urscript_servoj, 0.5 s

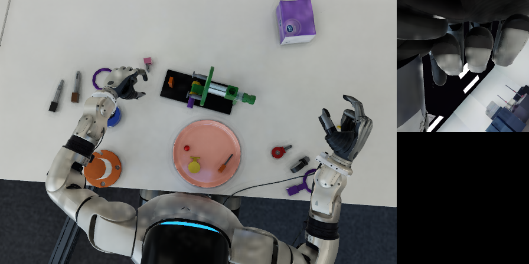R joints 19 -54 -19 -23 17 10 -19, 302 -277 269, 80 56 -21, -57 62 -53, 38, tips -14 -72 126, -14 -123 125, -1 -82 78, 13 -84 74, 29 -88 66. L joints -19 56 -31 7 5 12 -19, 339 170 64, 4 -71 -70, 100 4 2, 32, tips 20 67 134, 18 112 133, 20 80 83, 32 82 74, 44 86 63. Camera 132 -11 899, 12 2 -99, 13 -99 0
servoj([0.3277, -0.9445, -0.3373, -0.3946, 0.2928, 0.1705, -0.3377]) # right
rq_move(142) # right
set_thumb([-0.014, -0.072, 0.126]) # right
set_index([-0.014, -0.123, 0.125]) # right
set_middle([-0.001, -0.082, 0.078]) # right
set_ring([0.013, -0.084, 0.074]) # right
set_little([0.029, -0.088, 0.066]) # right
servoj([-0.3349, 0.9796, -0.5330, 0.1145, 0.0949, 0.2129, -0.3313]) # left
rq_move(160) # left
set_thumb([0.020, 0.067, 0.134]) # left
set_index([0.018, 0.112, 0.133]) # left
set_middle([0.020, 0.080, 0.083]) # left
set_ring([0.032, 0.082, 0.074]) # left
set_little([0.044, 0.086, 0.063]) # left

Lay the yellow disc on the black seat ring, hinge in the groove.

rq_move(136) # right
set_ring([0.013, -0.084, 0.073]) # right
servoj([-0.5285, 0.8497, -0.6342, 0.2953, 0.1623, 0.1365, -0.4044]) # left
rq_move(166) # left
set_thumb([0.020, 0.068, 0.134]) # left
set_middle([0.020, 0.080, 0.082]) # left
